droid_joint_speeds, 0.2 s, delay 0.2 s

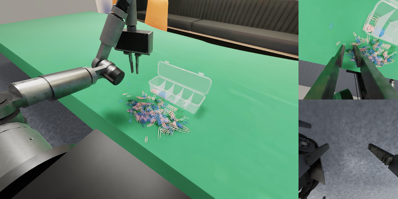R joints 68 -80 -88 -82 8 55 -5, 180 -378 -498, 10 -5 -99, 5 -100 6, 92. L joints -165 -82 110 -80 -43 148 -50, 539 401 139, -1 0 -100, 25 -97 0, 19. Torso joints 343. Base. Head 35 42. Camera 130 32 447, 61 43 -67, 57 -82 0

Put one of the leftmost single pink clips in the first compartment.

[0.00, 0.00, 0.00, 0.00, 0.00, 0.00, 0.00, 0.00, 0.03, 0.07, 0.14, -0.06, -0.09, -0.12, -0.25, 0.79, 0.000, 0.000, 0.000, 0.00, 0.00, 0.00]
